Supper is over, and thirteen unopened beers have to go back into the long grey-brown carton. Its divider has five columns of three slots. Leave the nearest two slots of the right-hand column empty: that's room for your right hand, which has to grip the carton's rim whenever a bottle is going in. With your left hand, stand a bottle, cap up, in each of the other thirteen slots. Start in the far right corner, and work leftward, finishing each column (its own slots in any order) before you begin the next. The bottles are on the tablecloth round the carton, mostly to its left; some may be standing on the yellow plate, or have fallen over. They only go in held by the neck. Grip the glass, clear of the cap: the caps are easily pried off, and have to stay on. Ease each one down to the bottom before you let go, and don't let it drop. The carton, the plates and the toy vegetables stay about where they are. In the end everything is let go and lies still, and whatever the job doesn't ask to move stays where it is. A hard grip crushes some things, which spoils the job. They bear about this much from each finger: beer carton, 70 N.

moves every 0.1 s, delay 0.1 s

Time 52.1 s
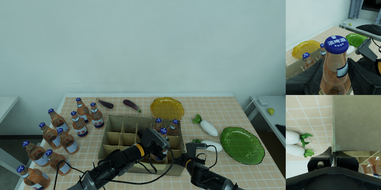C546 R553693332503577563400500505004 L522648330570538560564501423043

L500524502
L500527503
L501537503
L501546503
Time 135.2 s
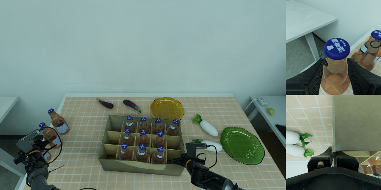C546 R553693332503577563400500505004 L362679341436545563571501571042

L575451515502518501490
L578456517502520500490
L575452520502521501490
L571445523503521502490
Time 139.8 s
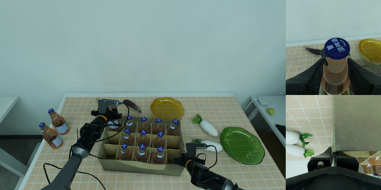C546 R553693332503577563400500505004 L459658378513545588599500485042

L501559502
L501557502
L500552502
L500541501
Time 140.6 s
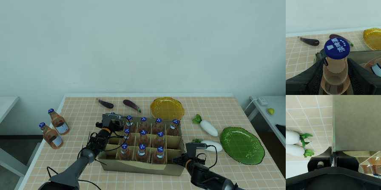C546 R553693332503577563400500505004 L460682379514545588599500484042

L498520497496500501490
L498518497496500501523
L498515497497500500523
L498513497497500500518
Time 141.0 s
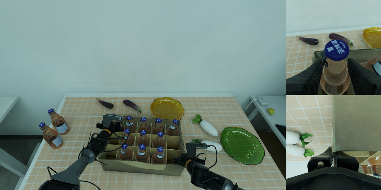C546 R553693332503577563400500505004 L460680380515541590599500483054

L496537491489499502500
L494560488481498504500
L493565487479498504500
L494560488480499504500
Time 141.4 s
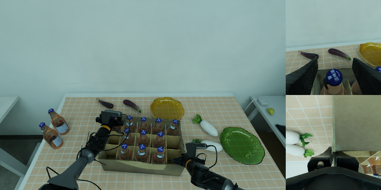C546 R553693332503577563400500505004 L461672382516531594599500483064

L495545484483499503500
L495525481488500502500
L495502475493500502500
L495486470497500500500
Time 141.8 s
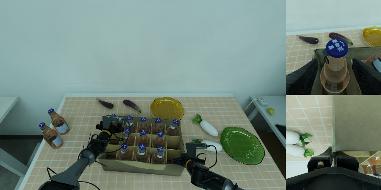C546 R553693332503577563400500505004 L460684376515546588599500484064

L485482472499497501500
L476485475499495500500
L455494479498489501500
L439500481498484500500
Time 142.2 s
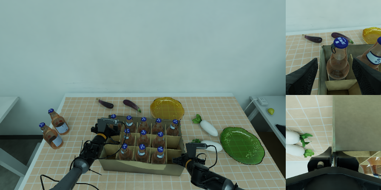C546 R553693332503577563400500505004 L454678369511546588599501487064

L424506484499480500500
L418509486501478500500
L415509488503477500500
L416506490505477501500
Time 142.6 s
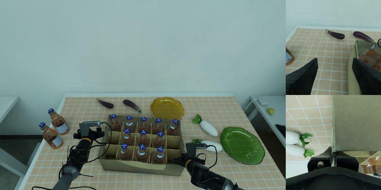C546 R553693332503577563400500505004 L429680364490546588599500511064

L416501488506477502500
L416500485505477502500
L416500482504477502500
L417499480503477501500
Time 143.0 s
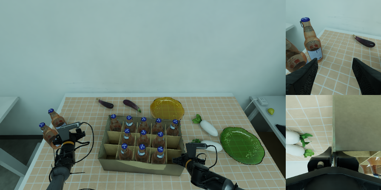C546 R553693332503577563400500505004 L401680360466539585593501537064

L426501487501481501500
L434501495501484501500
L455503503501490501500
L471505507501495501500
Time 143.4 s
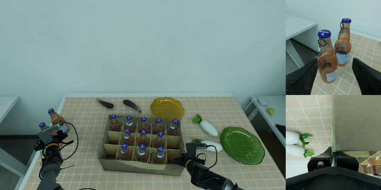C546 R553693332503577563400500505004 L377682356448538577583500556064

L485503506
L493499504
L497497502
L498496502
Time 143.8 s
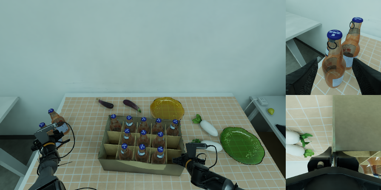C546 R553693332503577563400500505004 L372684357446538575581500558064

L498496502
L498496502
L498498501
hold
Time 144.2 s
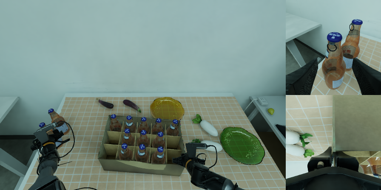C546 R553693332503577563400500505004 L372683358446537575581500558064

hold
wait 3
L496502505
L492504510
L488507516
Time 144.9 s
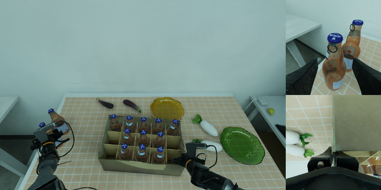C546 R553693332503577563400500505004 L371683359446537575581501558064

L486508519
L487507517
L490505514
L493502509
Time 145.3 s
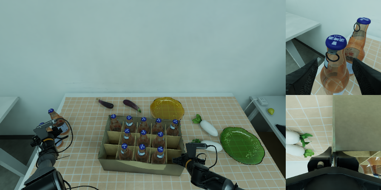C546 R553693332503577563400500505004 L367687364446538575581501558064

L496500506
L498498503501499500460
L499498501501499500460
L500498501500500501460
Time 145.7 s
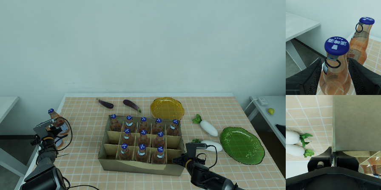C546 R553693332503577563400500505004 L365687366446538575581501559046

L500498501500500501460
L500498501500500501460
L500498501500500500460
L499475504507500505490
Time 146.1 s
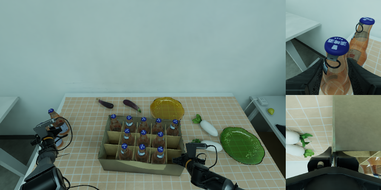C546 R553693332503577563400500505004 L365687366446538575581501559042

L497452508514501510490
L497455507513501509490
L497458506513501509490
L498458506512501509490
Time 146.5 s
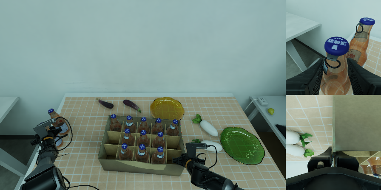C546 R553693332503577563400500505004 L365687366445538575581501559042

L498458506512500508490
L498459505512500508490
L498458505512501508490
L512447501509503506490
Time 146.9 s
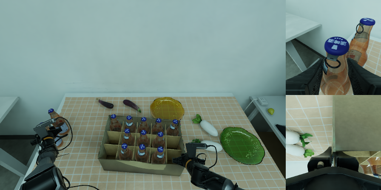C546 R553693332503577563400500505004 L365687366445537575581501559042

L526436497505504503490
L545432491503507502490
L561435490503511502490
L570440488504513501490
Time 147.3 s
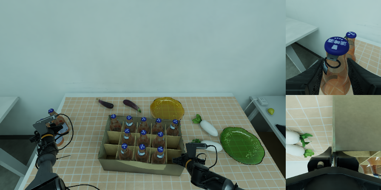C546 R553693332503577563400500505004 L374674364449537578584502555042

L574445486504515501490
L575447487503516501490
L574446489503517501490
L572442494503518501490
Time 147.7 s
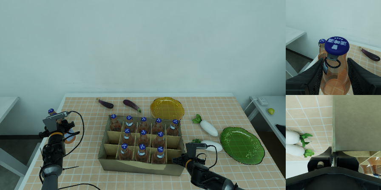C546 R553693332503577563400500505004 L398659360463537585592500540042

L570435499504519501490
L574438501506521502490
L578444500507523502490
L582460497505524500490
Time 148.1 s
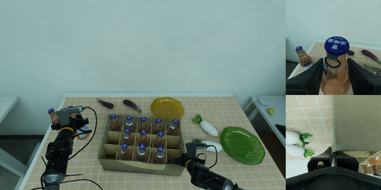C546 R553693332503577563400500505004 L422644360483538591598501518042

L584473496503525499490
L574485495502522499490
L565492495502519499490
L543496497503513500490
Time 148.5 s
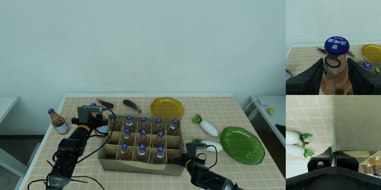C546 R553693332503577563400500505004 L449640358509539592600500491042

L525500499503507500490
L511499501503503500490
L504494502504501499490
L502488503505500499490
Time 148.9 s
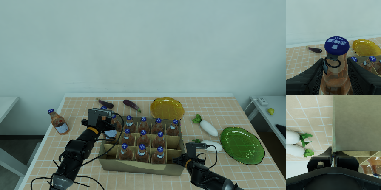C546 R553693332503577563400500505004 L458644357516541590598500482042

L502486504506500499490
L502485504506500499490
L502486503505501499490
L502488503504501499490
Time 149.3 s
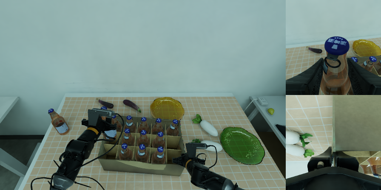C546 R553693332503577563400500505004 L458644357516540590598500482042

L501491502503500500490
L500493501
L500495501
L500497501
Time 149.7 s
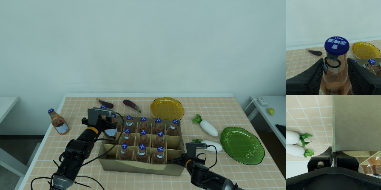C546 R553693332503577563400500505004 L458641358517537591598500482042

hold
hold
hold
hold
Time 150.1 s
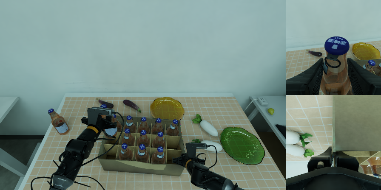C546 R553693332503577563400500505004 L458641358517537591598501482042

L500501499
L500501497
L500502498
L500504498
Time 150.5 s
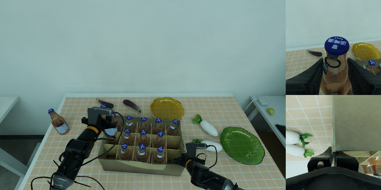C546 R553693332503577563400500505004 L458641358517537591598501482042

L500510498
L500516499
L500522499
L500525498
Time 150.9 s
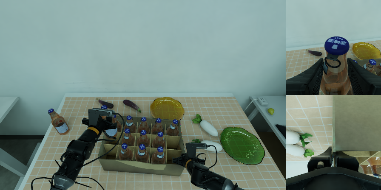C546 R553693332503577563400500505004 L458643358517537591598501482042

L500524498
L499522498
L499523498
L500525499
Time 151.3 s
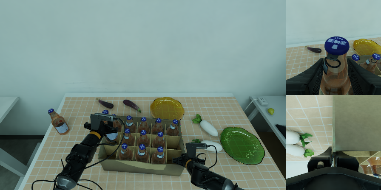C546 R553693332503577563400500505004 L458651358516538591598501482042

L499534499501501499490
L500543500
L500551500
L499556501
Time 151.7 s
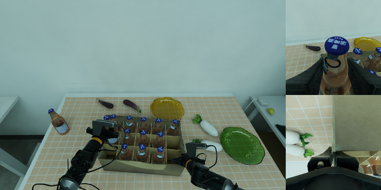C546 R553693332503577563400500505004 L459662358518536592598501481042

L498552500
L498546500
L497534499
L497526499
